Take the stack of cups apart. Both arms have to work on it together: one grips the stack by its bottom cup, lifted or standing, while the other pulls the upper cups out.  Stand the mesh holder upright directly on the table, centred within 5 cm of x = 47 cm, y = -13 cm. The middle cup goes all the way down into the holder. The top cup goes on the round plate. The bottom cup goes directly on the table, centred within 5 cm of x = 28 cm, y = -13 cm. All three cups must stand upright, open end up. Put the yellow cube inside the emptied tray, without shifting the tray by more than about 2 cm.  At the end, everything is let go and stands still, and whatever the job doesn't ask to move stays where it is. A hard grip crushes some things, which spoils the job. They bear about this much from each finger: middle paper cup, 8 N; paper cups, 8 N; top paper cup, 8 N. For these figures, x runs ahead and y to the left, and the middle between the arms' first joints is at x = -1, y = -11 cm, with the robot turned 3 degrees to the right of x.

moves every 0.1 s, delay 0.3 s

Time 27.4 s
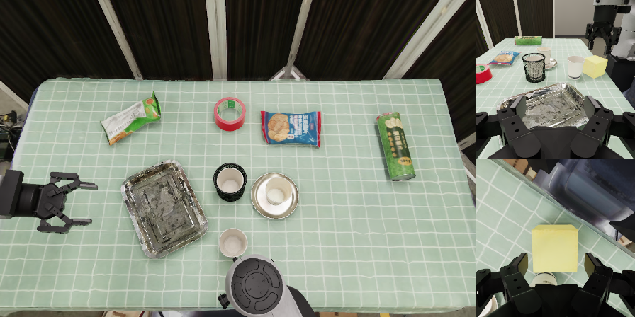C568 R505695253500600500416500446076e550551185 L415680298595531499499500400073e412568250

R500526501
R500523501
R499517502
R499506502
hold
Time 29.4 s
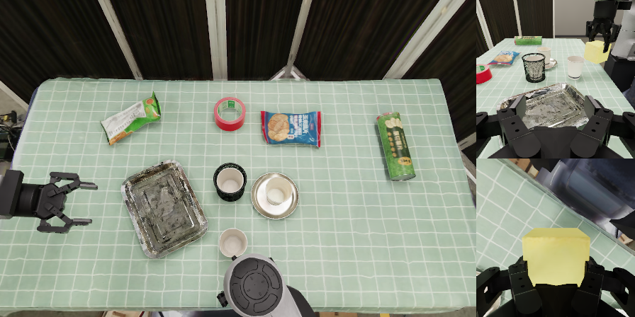C568 R504688254500600501416501445058e551551180 L415680298595531499499500400073e412568250

R452502543498493499490
R450503542500494500490
R450502541500494500490
R452502542500493499490
R452503543500494499490
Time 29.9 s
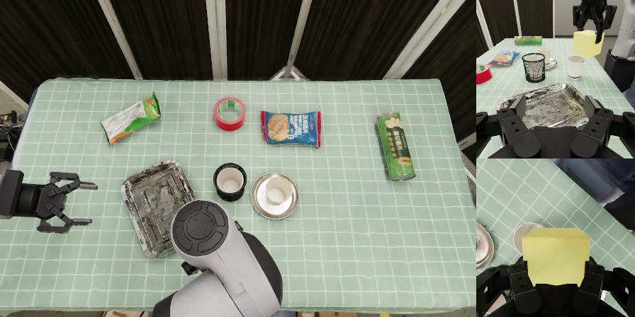C568 R485678272500600500422500437058e546551193 L415680298595531499499500400073e412568250

R452509541500493500490
R453515539500492499490
R461531533500495499490
R468542529500497499490
R481547517
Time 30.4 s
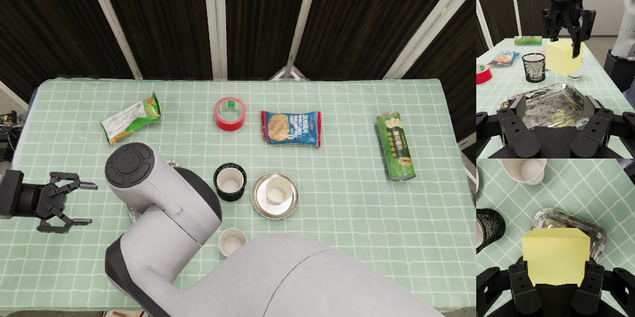C568 R460681293500600500432500427058e538559224 L415680298595531499499500400073e412568250

R488544511
R496530504
R498520502
R499511502
R499510501
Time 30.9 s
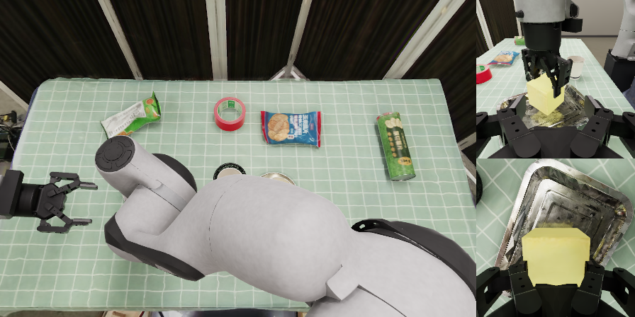C568 R449702304500600499435500424058e528574244 L415680298595531499499500400073e412568250

R498507501
R499503501
hold
hold
hold
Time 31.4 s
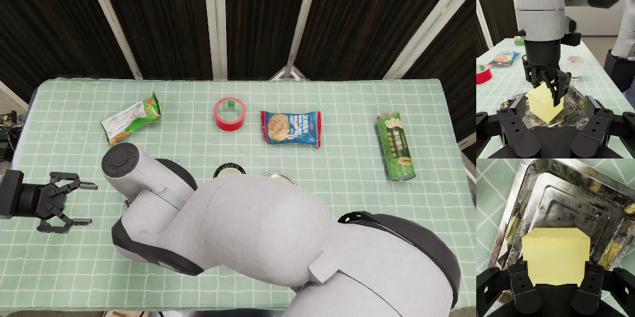C568 R449707304500600500435500424058e526577246 L415680298595531499499500400073e412568250

R500501500500500500527
R500500500500500500527
R500500500500500500525
R500500500500500500516
R500494500500500500506
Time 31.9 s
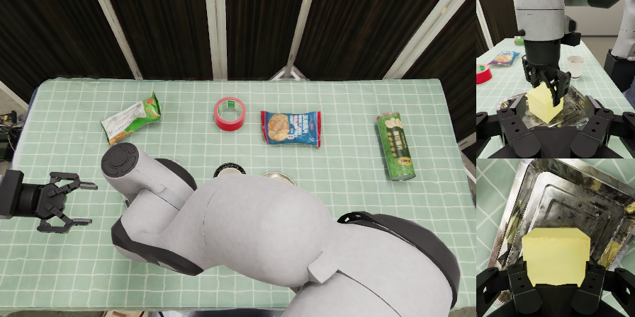C568 R448707304500600500435500424064e526577246 L415680298595531499499500400073e412568250

R500489500
R500473500
R500462498
R501456498
R502459498
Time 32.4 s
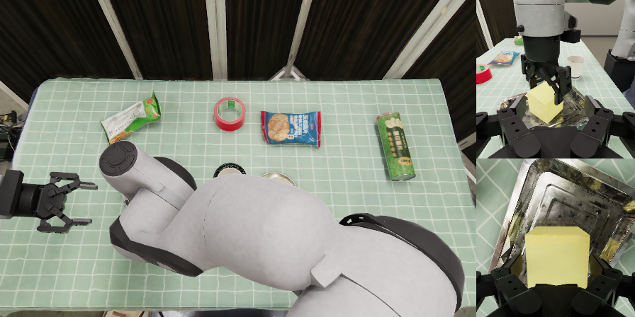C568 R448704305500600501435501424085e527576245 L415680298595531499499500400073e412568250

R501474498
R501484499
R500495499
R500498499
hold
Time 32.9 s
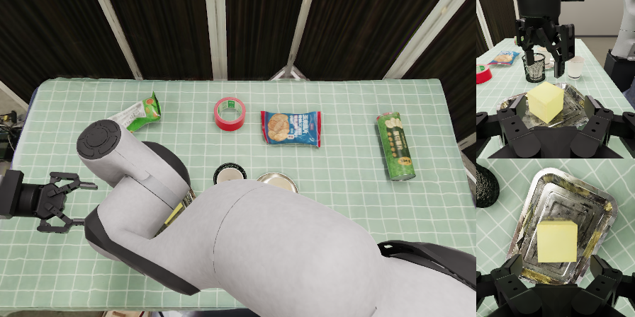C568 R448686304501600501435501424085e530568238 L415680298595531499499500400073e412568250

hold
hold
hold
hold
hold
hold
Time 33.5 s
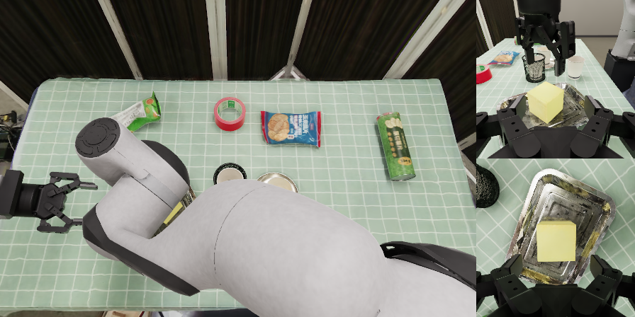C568 R448685304500600500435500424085e531568238 L415680298595531499499500400073e412568250

hold
hold
hold
hold
hold
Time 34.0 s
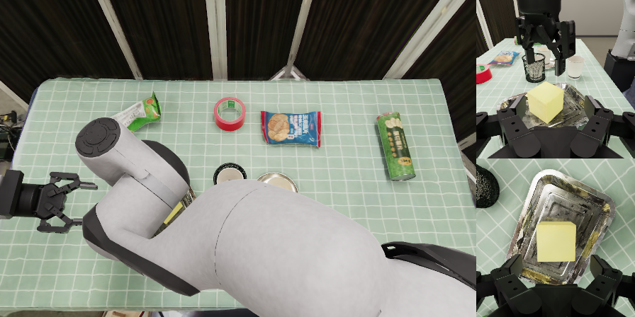C568 R448685304500600500435500424085e531568237 L415680298595531499499500400073e412568250

hold
hold
hold
hold
hold
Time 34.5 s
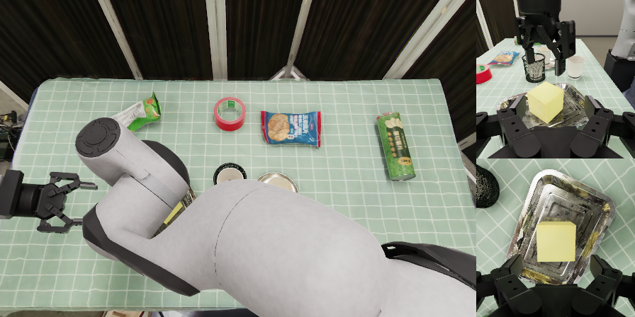C568 R448685304500600500435500424085e531568237 L415680298595531499499500400073e412568250

hold
hold
hold
hold
hold
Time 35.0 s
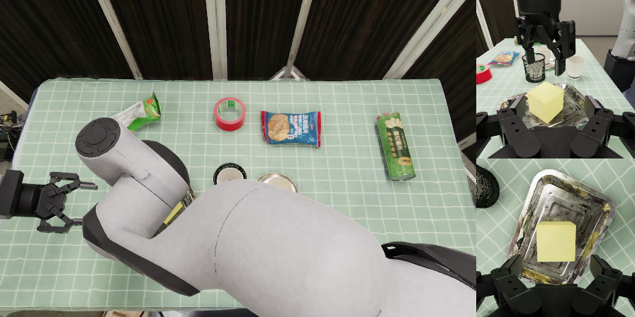C568 R448685304500600500435500424085e531568237 L415680298595531499499500400073e412568250

done
